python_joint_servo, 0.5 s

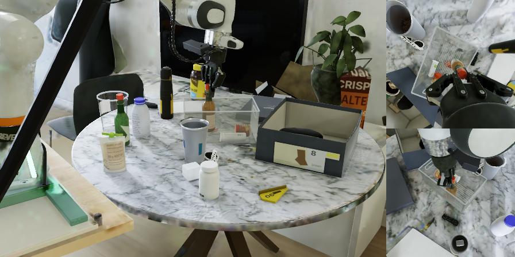R joints 10 43 -2 -83 5 120 15, 677 103 148, -15 3 -99, 17 99 0, 24. Camera -216 -1016 596, 55 75 -38, 81 -59 0
arm.servo_j([0.167, 0.746, -0.040, -1.455, 0.086, 2.097, 0.259])
arm.gripper.move(0.024)

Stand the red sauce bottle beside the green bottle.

arm.servo_j([0.167, 0.613, -0.044, -1.432, 0.081, 1.938, 0.267])
arm.gripper.move(0.000)
